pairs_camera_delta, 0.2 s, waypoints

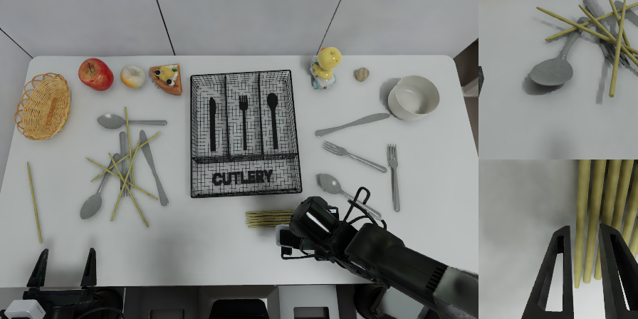R 177 152 665, -2 1 100, -3 -100 1, 14. L -340 189 570, -1 -92 38, 100 -4 -7, 92. Camera 699, 1 -27 -96

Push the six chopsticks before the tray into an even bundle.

R: position x=-8 y=-6 z=-12 rotation rx=-2.7 ry=+0.2 rz=-0.1 grip=+40
